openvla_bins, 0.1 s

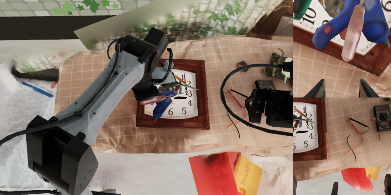R 281 16 422, 5 -10 99, 100 8 -5, 98. L -11 -19 624, 2 30 95, 37 88 -29, 38. Camera 702, 0 -39 -92

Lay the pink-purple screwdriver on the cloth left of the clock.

128 128 128 128 128 128 255 130 129 131 127 129 131 99
